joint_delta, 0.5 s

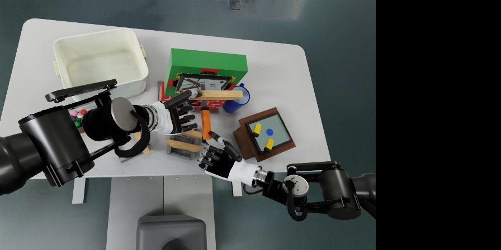R joints 80 -32 -23 116 97 11 23, 362 5 191, 91 38 18, 5 34 -94, 18, tips -63 125 174, -72 166 192, -67 123 143, -86 121 132, -107 126 124. L joints -98 42 12 -100 -82 25 14, 436 45 265, 66 -74 9, 9 -4 -100, 19, tips 31 117 190, 33 173 200, 40 128 150, 61 130 141, 82 136 135. Camera 195 170 748, 31 -19 -93, 0 -98 20

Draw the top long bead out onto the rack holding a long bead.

R500500500500500500501482t499499500i500500500 L619627490355393375410481t500500500i500500500
